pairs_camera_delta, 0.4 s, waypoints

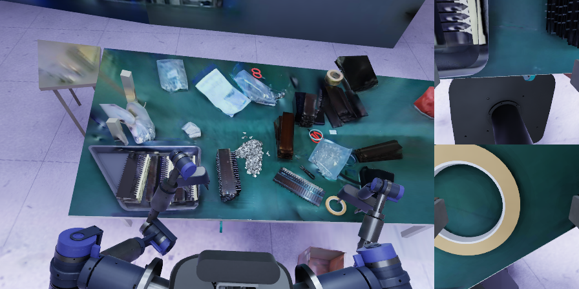R 667 317 1358, 4 49 87, 82 47 -31, 86. L -94 209 1254, 19 54 82, 98 -14 -14, 90. Camera 1339, 2 -56 -83

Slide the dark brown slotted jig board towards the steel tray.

R: position x=-85 y=-80 z=+70 rotation rx=+6.6 ry=+4.3 rz=-2.2 grip=-1
